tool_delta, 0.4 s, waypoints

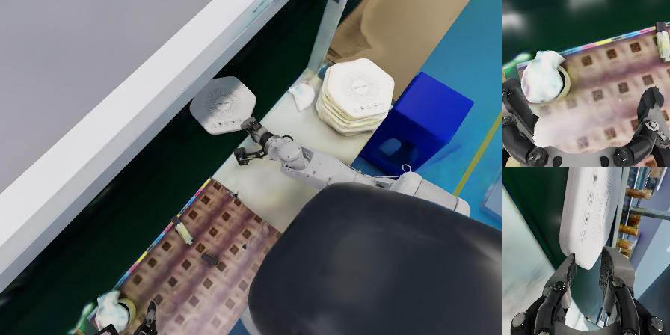R -17 934 463, -61 41 68, -28 -91 31, 27. L -319 811 -155, -46 59 66, 82 -2 58, 120. Camera 967, 0 95 30, 100 0 0

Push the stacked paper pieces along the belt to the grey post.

R500538471511500500501
